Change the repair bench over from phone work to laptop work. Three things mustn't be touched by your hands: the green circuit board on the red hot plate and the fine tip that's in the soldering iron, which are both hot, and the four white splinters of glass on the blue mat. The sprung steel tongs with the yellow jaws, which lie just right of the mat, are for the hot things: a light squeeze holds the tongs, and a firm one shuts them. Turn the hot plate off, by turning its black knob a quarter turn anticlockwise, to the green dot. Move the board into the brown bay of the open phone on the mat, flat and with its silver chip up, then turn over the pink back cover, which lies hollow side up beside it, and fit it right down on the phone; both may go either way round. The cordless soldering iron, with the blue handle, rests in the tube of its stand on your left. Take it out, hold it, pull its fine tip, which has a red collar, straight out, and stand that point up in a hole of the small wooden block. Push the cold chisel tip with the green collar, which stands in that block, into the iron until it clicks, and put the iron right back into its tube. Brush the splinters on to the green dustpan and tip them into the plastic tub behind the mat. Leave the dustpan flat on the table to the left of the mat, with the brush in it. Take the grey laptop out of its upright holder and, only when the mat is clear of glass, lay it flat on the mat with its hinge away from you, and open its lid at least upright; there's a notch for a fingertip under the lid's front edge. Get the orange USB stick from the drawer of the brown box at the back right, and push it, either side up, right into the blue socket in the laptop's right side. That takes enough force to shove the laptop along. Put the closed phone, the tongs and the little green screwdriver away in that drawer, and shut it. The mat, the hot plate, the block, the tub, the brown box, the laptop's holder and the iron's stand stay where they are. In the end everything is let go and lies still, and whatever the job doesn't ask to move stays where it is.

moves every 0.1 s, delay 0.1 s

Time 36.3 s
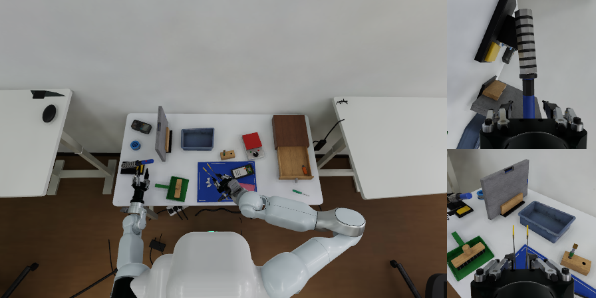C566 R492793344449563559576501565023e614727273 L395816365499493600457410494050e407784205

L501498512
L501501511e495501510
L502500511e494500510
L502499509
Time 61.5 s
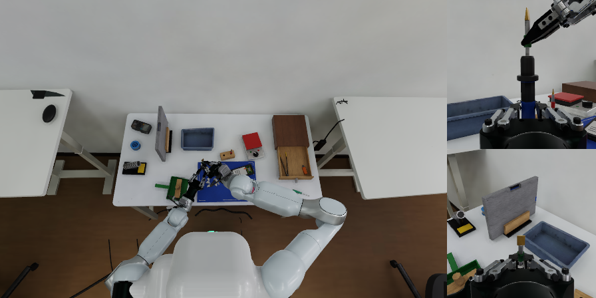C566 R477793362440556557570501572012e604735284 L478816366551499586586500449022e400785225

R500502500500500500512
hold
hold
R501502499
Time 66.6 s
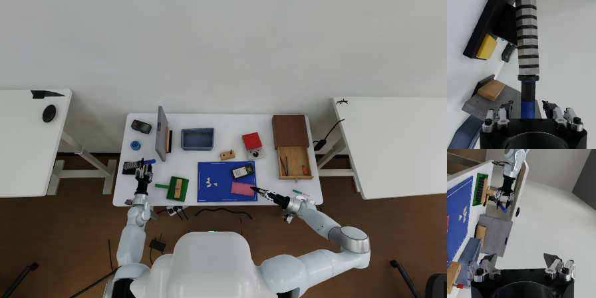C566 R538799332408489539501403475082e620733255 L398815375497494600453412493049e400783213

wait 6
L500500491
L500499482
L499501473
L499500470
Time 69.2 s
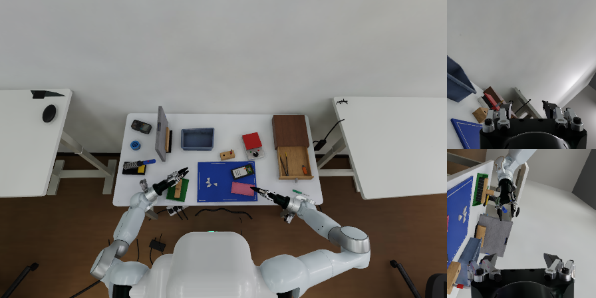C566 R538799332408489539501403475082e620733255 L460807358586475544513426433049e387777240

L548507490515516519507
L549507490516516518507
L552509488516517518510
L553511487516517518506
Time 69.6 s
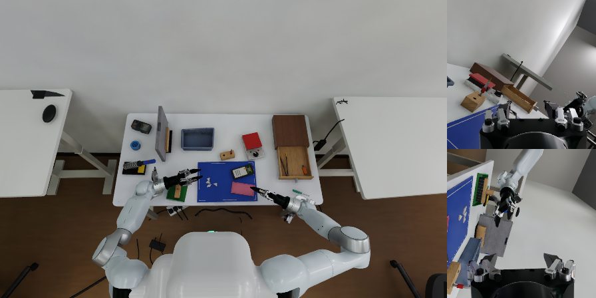C566 R538799332408489539501403475082e620733255 L478811354598495519513447416056e388775252

L553512486516517518509
L553512485516517517506
L553511486516517517509
L553512485516516518506
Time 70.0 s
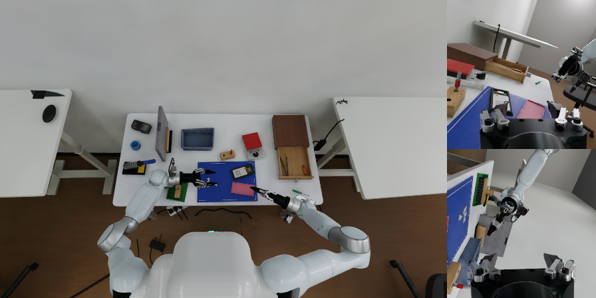C566 R538799332408489539501403475082e620733255 L498818349598520497504469405066e392773264

L553512485516516518509e523496529
L553512484516517518506e528496530
L547510487514515515507
L541510489512513512500
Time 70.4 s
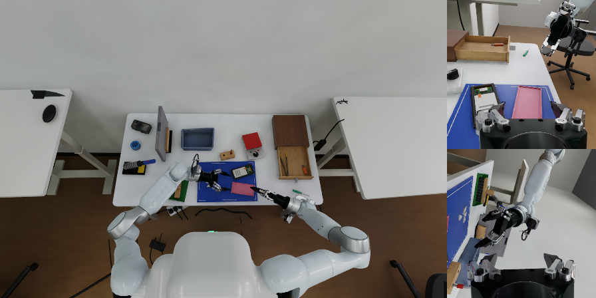C566 R538799332408489539501403475082e620733255 L515824344588545485490487401074e399771274

L526519492506508507500
L516525495502503503500
L503522499
L502509498
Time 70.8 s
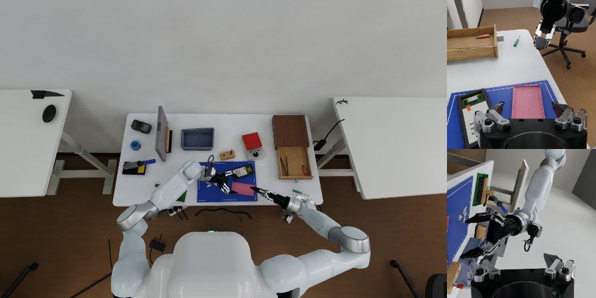C566 R538799332408489539501403475082e620733255 L527831342580557480479495402078e407770281

L503501498
L503501498
L502501498
L502501498
hold
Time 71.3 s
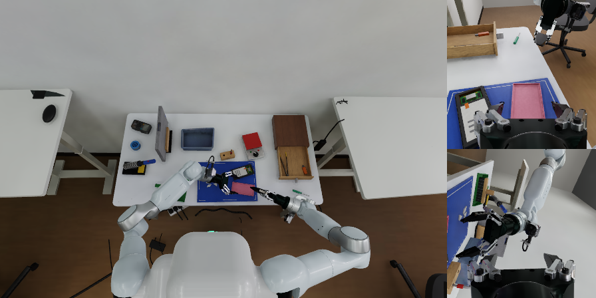C566 R538799332408489539501403475082e620733255 L527832342580557480479495402078e408770281

hold
hold
hold
L501508500
L502514500
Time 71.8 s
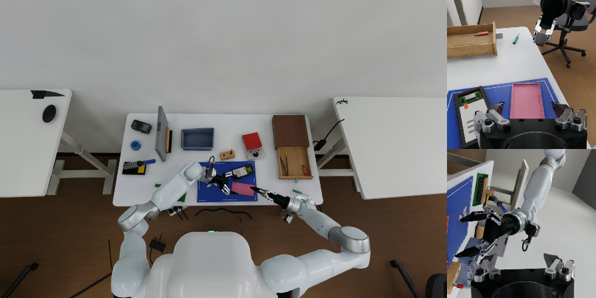C566 R538799332408489539501403475082e620733255 L527833341580557480479495402078e409771281

L502517499
L501514500
L501511500
L500509500
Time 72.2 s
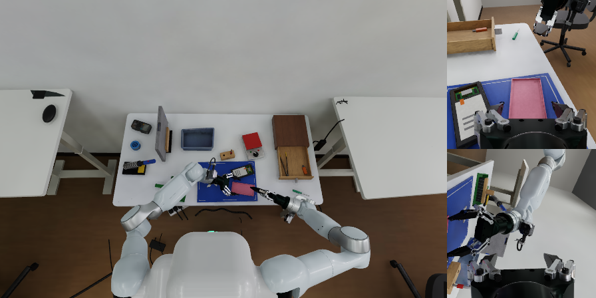C566 R538799332408489539501403475082e620733255 L528838341580557480479495402078e411772281

L500506500
L500506500
L501507500e501497505
L501508500e501496505
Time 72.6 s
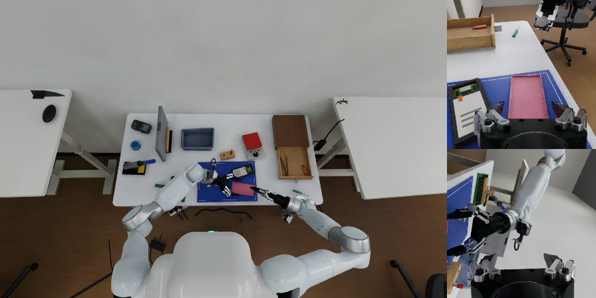C566 R538799332408489539501403475082e620733255 L529841341580556480479495402078e412772281

L499506501
L499501503500500500476
L500500502500500500476
L499500502500500500483
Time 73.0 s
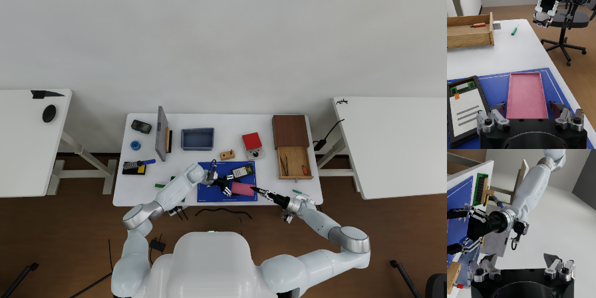C566 R538799332408489539501403475082e620733255 L529842341580556480479495402068e412771282

L498501501500500500491
L498501501500500501491
L498501501500500501491
hold
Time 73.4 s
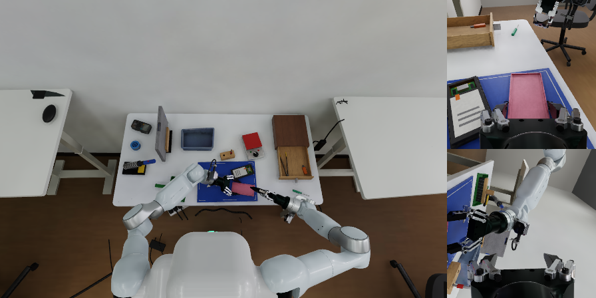C566 R538799332408489539501403475082e620733255 L529842341580556480479495402064e412771282

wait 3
L496485501
L492469500
L489459502493496495490
L489457503486492491490
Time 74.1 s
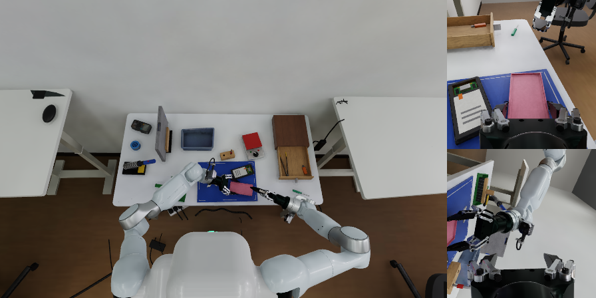C566 R538799332408489539501403475082e620733255 L526836341580556479480493402064e408770282

L483468505481489490490
L482473504478488489490
L481476504476487489490
L479477505476487489490
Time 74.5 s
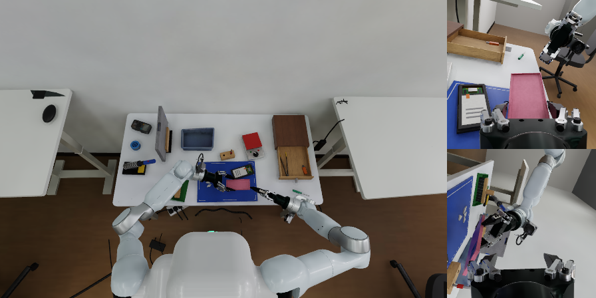C566 R538799332408489539501403475082e620733255 L520823342590538478491467406064e403771277

R489499505 L479476505476487488490
R477497510e498507499 L480476505476487489490
R466493514e496510502 L480477505477487489490
R464493514 L481475505477487488490
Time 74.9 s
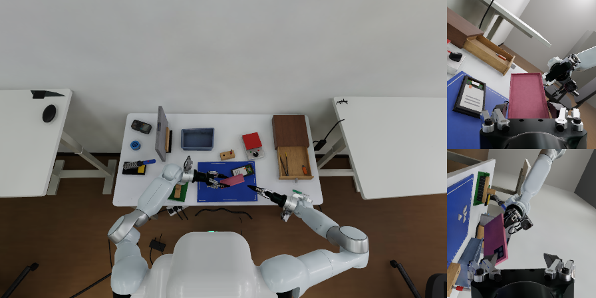C566 R534799334408490539500403475082e619734256 L513816343597520484499440420064e399774271

R462494514 L480476504477487488490
R462492516 L480476504477488489490
R462491517 L480475504477488489490e484502474
R462491516 L480474505477487488490e469489481
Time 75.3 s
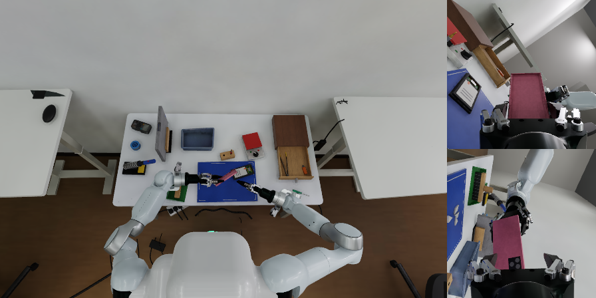C566 R520798340408490539500403476082e617738259 L505807344600501499500416445064e397778260

R466491514 L482481501481490491490
R470492512 L488487496484493494490
R483494508 L496489497492496496490e486492494
R493496503 L499495496
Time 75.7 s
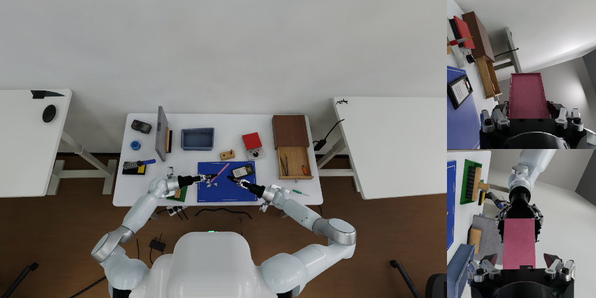C566 R506796345408489539501403475082e613742263 L497799346598489518494404472064e386774253

R499498501e501502496 L502497498
L501495501
L500496501
L500496501
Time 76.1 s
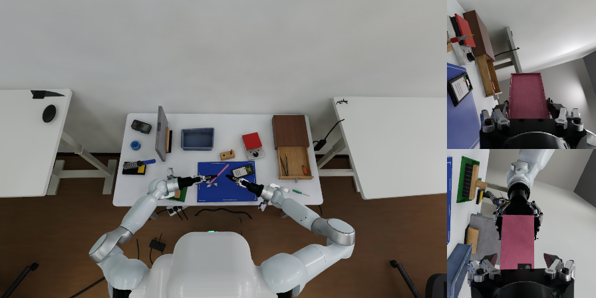C566 R505795346408489539501403475082e612743263 L497799345598489518494404473064e385773252

L500497501
L500497501
hold
hold
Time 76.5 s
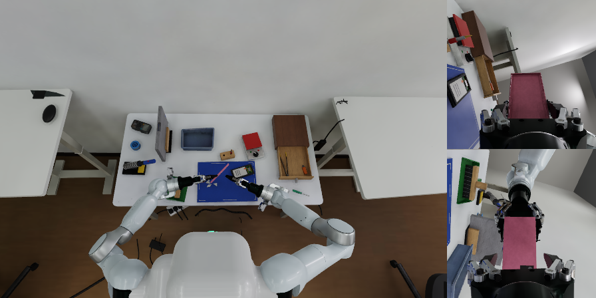C566 R505795346408489539501403475082e612743263 L497798346598488518494404472064e385773253

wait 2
R495500502
R490500504
R488499505
R490497505
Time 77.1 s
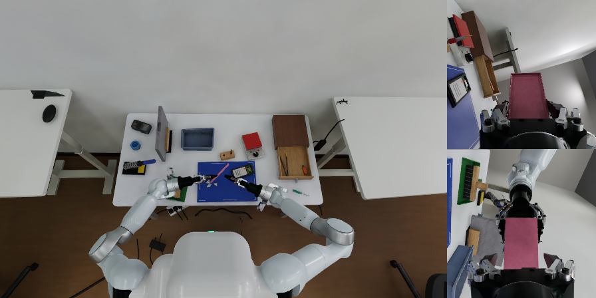C566 R503795346408489538501403475082e612744264 L497798346598488518494404472064e385773253

R493497505
R494498505
R493498505
R493498505
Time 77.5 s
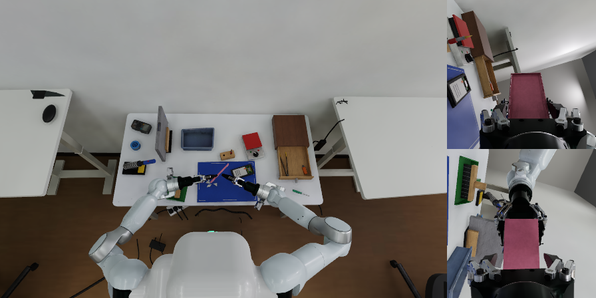C566 R500795347408489538501403476082e611745265 L497798346598488518494404472064e385773253

R495497505
R497498503500500500473
R499498502500500500473
R500498501500500500480
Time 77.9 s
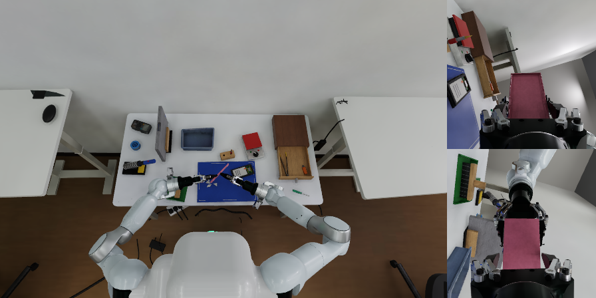C566 R499795348408489538501403475070e610745266 L497798346598488518494404472064e385773253

R500499501501500500491
R500500501501500500491
R500500501500500500491
hold
hold
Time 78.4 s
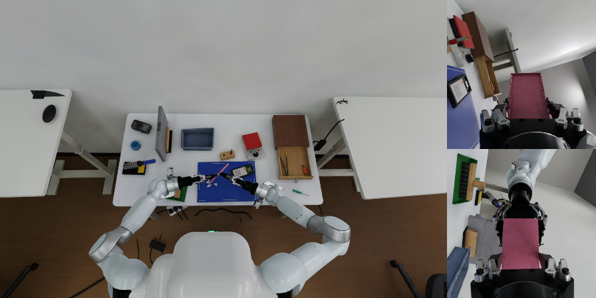C566 R498794348408489538501403475064e610745266 L497798346598489518494404472064e385773253

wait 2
L500500499500501500514
L500500499500501500514
L501501499500500500511
L500503500
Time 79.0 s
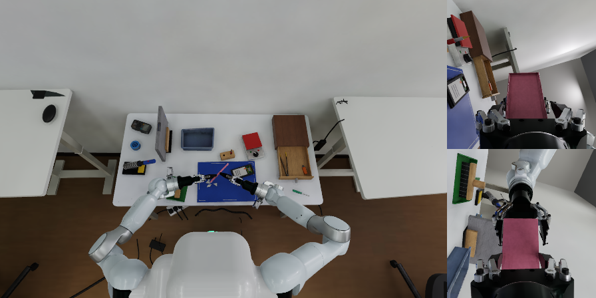C566 R498794349408489538501403475064e610745266 L497797346598488517493404472075e384772253

L500503500
L500502500
hold
R512502496499501499490 L484502497
R524504491498501499490 L469503495
R525511496490504495490 L452506494502501502500
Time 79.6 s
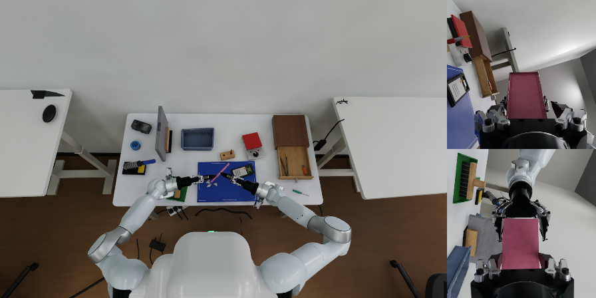C566 R501794348408489539501403476064e611744265 L494797345598488517493404472077e382771252

R519517503482507490490 L445506494505502503500e468469504
R515513505479507489490 L445511499513506507494e472465518
R516511507478507489490 L450513501520510510494
R517510508478508488490 L453512505523510510491
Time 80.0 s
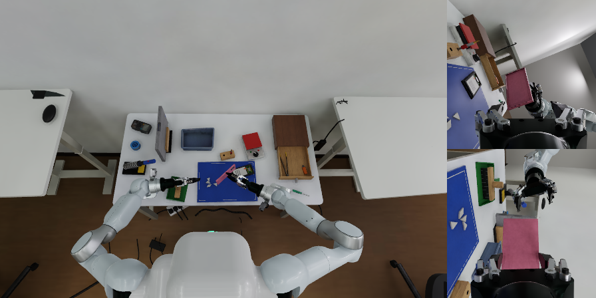C566 R508803350413514547486401503064e617736260 L474801341599492509496409459074e372761254

R516509509478508488490 L452514506523510511494
R515509509478508489490 L452514506523510511491
R515509510479508488490 L452511507524510511493
R514509511479508488490 L452512507524510511490
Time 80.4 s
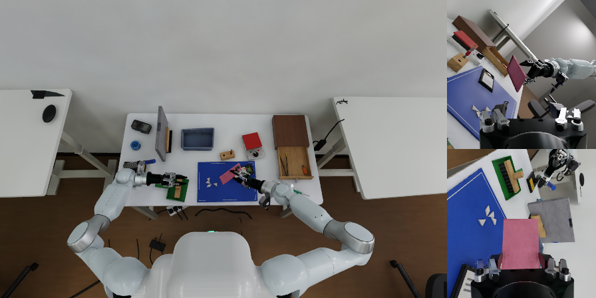C566 R515811353424546546471413539064e620729259 L455806342599507492500428431064e370753263

R513507512479508489490e496501511 L453511507523510510493
R511508512478508489490e492506518 L453512506523510510491e489456529
R509509512478508489490 L450514504523511512494
R508510513479507489490 L449515502523511513491
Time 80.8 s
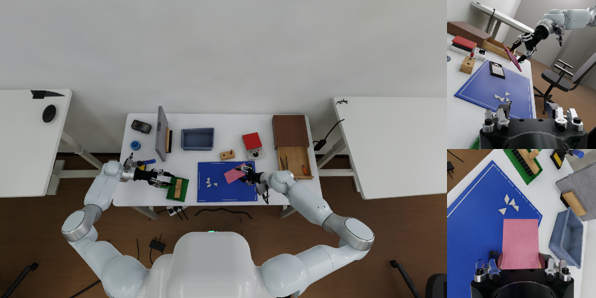C566 R521817356439570537464434566064e619729262 L440810343596523484496452412055e368744271

R508509515479507489490 L450514502523511513494
R508510515478508489490 L455513502521510511491
R507511515478508489490 L459510503520509509494
R506514514480507490490 L473518502514506506495
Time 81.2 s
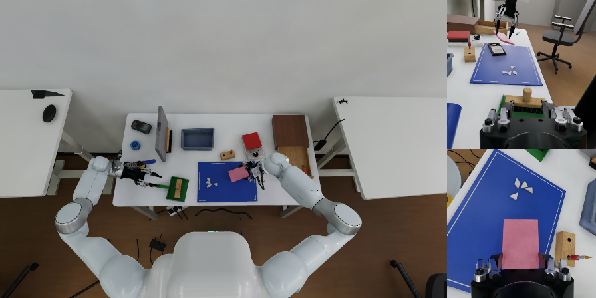C566 R529824360459590513465472589064e610731278 L419817343586547480485486402044e366733276

R506518514482506491490 L484525503509503504500
R504524512490503495490 L498533500503502502500
R501529511497501498490 L504534499
R500521503 L503521499
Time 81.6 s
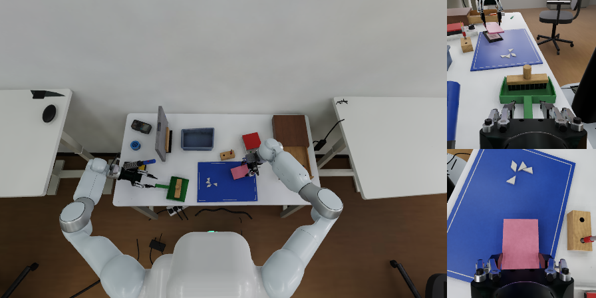C566 R532832365469595497470493595064e599733290 L414827344582554482481496402040e368735277

R499510498 L500507499
R498501499 L499499501
L500498501
hold
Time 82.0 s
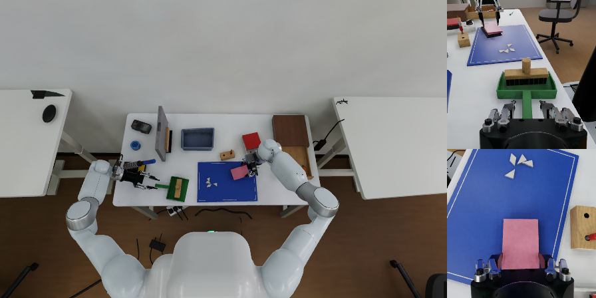C566 R532836365469595496470494595064e597735292 L414831343582554481481495402040e371738279

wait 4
R499503500
R498505501
R499505501
R501504502
R501503503
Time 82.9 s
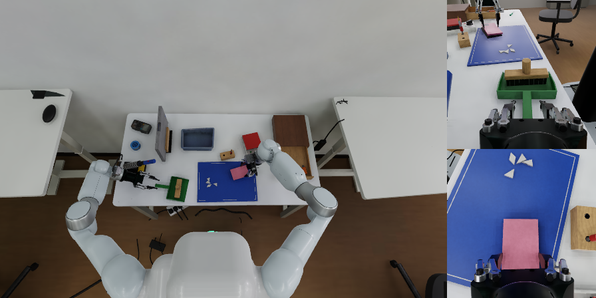C566 R532837365469595496470494595064e596736292 L414831344582554481481495402040e370738279

R501502505
R502501505
R505501504
R505501503498499501490
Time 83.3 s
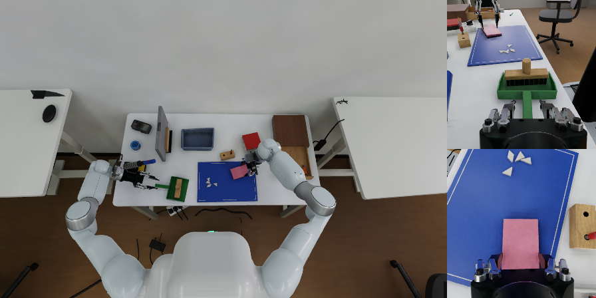C566 R532838366469595496470494595064e595736293 L414831344582554481481495402040e370738279

R505502502495500501490
R502503503495501501490
R499503503495500501490
R499502503497500501514
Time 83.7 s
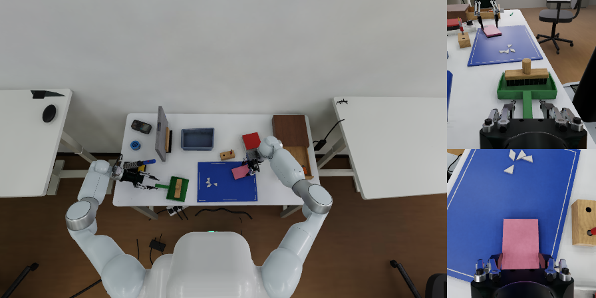C566 R534839366468594490469500595064e592737295 L414831344582554481481495402040e370738279

R499501503499500500513
R500501501500500500510
hold
hold
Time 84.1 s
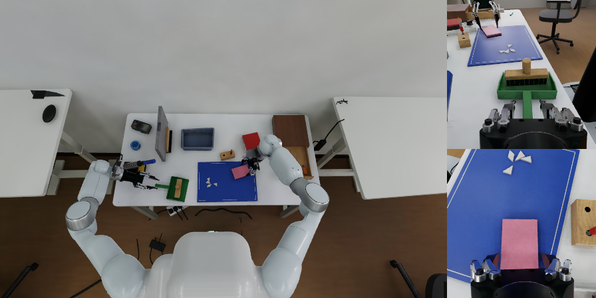C566 R533840367467594488469501595075e590737296 L414831344582554481481495402040e370738279

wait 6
R501503500
R501505499
R501508498500501500500
R500507498
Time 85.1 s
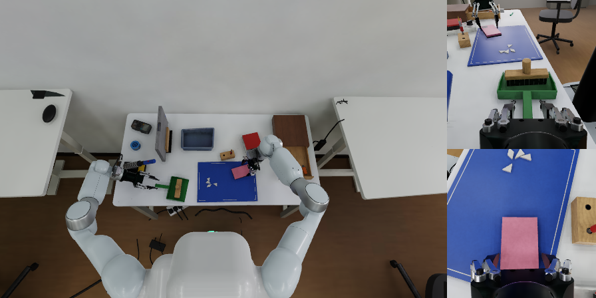C566 R534841367467594489470501595075e590737296 L414831344582554481481495402040e370738279

R500504498500500500474
R500501499500500500474
R499500500500500500482
R499500499500500500486
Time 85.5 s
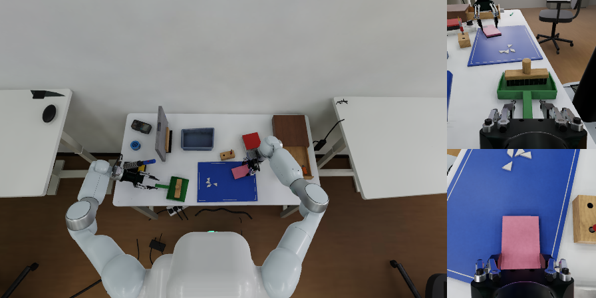C566 R534842367467594489470501595065e590738296 L414831344582554481481495402040e370738279

R500500499500500500486
R500500500500500500486
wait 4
R506485501 L504514499
R512469502 L509527499500502500500
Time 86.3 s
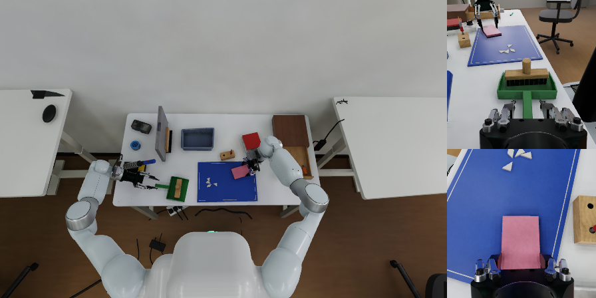C566 R534842366467594488470501595065e591737296 L414831344582554482481496402040e371739279

R520457506501504500490 L510527497
R525456509502508500490 L505520496
R532472508501516500490 L498511496
R537486508501523500490 L498506496
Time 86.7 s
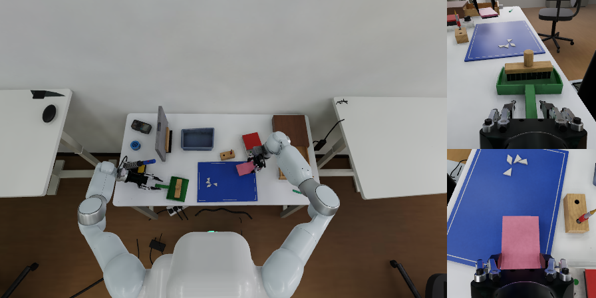C566 R542828368466594491478501598065e598732292 L417838344582554481480496402040e377743283

R542496506501528500490 L500503497500501500460
R543499504500529500490 L500502498500501500460
R544500503500529500490 L501502498500500500472
R543500504500530500490 L501502499500500500482
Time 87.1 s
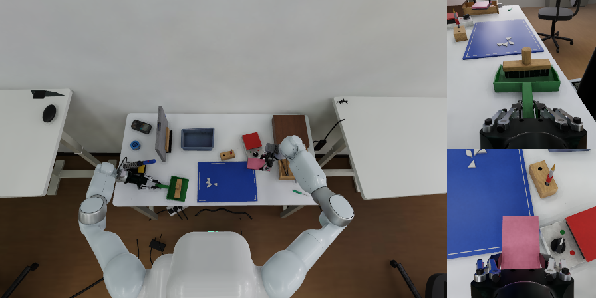C566 R558826372466594506518500598065e607730283 L417839344582554481480496402018e377743283

R543500503500530500490 L501501498499501500482
R542500503500529500490 L499501499499501500482
R541500503500529501490
R541500504500529501490
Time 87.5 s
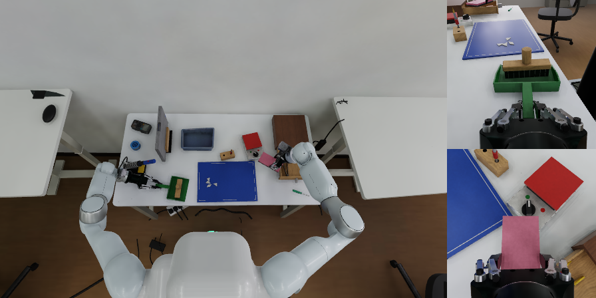C566 R573826374471594518554500584065e612731274 L417839343582553481480496402018e377742284

R541501503500529500490
R540501503500529500490
R548496505500531498490e508449507
R552490510501532498490e504461506
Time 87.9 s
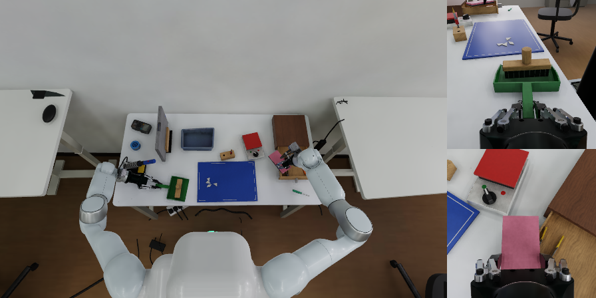C566 R589829375481594529587502550065e617723271 L417839343582554481480496402018e377742284

R547490511501530498490
R542492511501528499490
R531503507501521500490
R522513504500515500490
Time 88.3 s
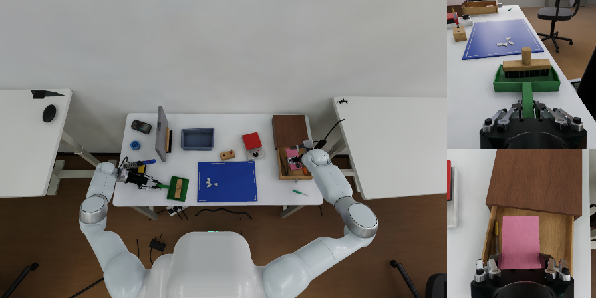C566 R608827378496594535600500510065e617714272 L417839344582554481480496402018e378742284

R508527501499508500490e492505515
R499536501e489507519
R496531500
R497520501
